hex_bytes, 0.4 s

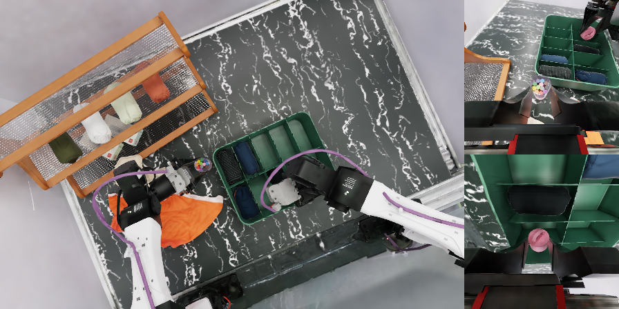R 205 816 -34, -25 97 -4, -41 -7 91, 43. L -89 795 -4, 81 28 52, 54 -2 -84, 38. Camera 898, 0 100 4, 100 0 0

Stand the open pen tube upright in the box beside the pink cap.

7B17E79678D974481DFFF8258027E5800800800FFF
